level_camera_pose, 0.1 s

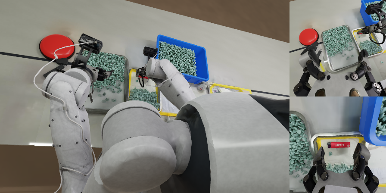R 233 763 550, 1 87 50, 100 0 -2, 94. L -24 585 420, 23 56 80, 96 -1 -27, 120. Camera 802, 26 85 46, 96 -29 0
R558691387501587550600500498094 L494646355523556580596499473120

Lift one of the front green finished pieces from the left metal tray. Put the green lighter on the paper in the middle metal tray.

R565683383493587549599500515093 L497653353534560573590502457079
